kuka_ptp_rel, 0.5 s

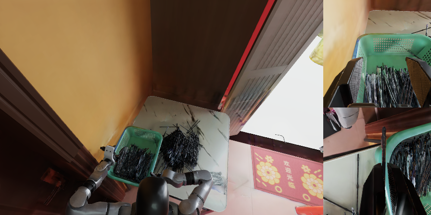R joints -71 -48 70 -46 -4 29 56, 159 31 141, -2 53 -85, 40 78 48, 5. L joints -21 118 -40 -24 -106 -15 -3, 331 234 248, 90 -25 -35, -26 -96 1, 49. Camera -56 -18 1102, 64 0 -77, 2 -100 1

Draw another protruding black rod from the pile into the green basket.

R: PTP_REL {A1 -4.35, A2 13.82, A3 -0.19, A4 20.47, A5 -0.06, A6 -1.44, A7 -1.73}
R: GRIP(0.0)
L: GRIP(50.1)
